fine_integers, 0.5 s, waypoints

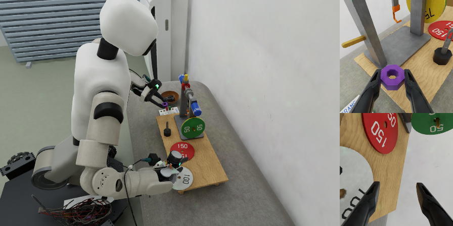R 220 -223 126, 68 58 -44, 44 15 89, 45. L 232 113 141, 68 -65 -35, -72 -68 -14, 26. Camera 41 -712 827, 19 73 -66, 97 -25 0
21965,-22349,12551,11861,20798,14112,4451,23240,11263,14068,20873,-10334,15463,2565

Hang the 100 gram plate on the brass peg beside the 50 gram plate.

13896,-27148,10671,11511,16130,14774,4532,23219,11284,14044,20876,-10342,15475,0
